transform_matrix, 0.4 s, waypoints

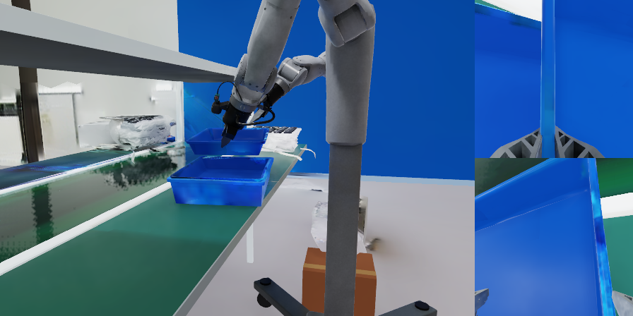R 338 -64 201, 54 49 -68, 14 -85 -50, 73. L 335 236 129, 49 -34 -80, 16 -87 47, 5. Camera -31 1240 269, 31 -94 -17, -95 -31 -1
right matrix: 0.829 0.139 0.542 0.338 -0.177 -0.853 0.491 -0.064 0.531 -0.503 -0.683 0.201; gripper: 0.073
left matrix: 0.856 0.158 0.491 0.335 0.357 -0.869 -0.343 0.236 0.373 0.470 -0.800 0.129; gripper: 0.005

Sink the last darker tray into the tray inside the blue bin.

right matrix: 0.829 0.144 0.541 0.341 -0.172 -0.854 0.490 -0.043 0.533 -0.500 -0.683 0.194; gripper: 0.074
left matrix: 0.856 0.161 0.492 0.327 0.358 -0.870 -0.338 0.284 0.374 0.465 -0.803 0.131; gripper: 0.000
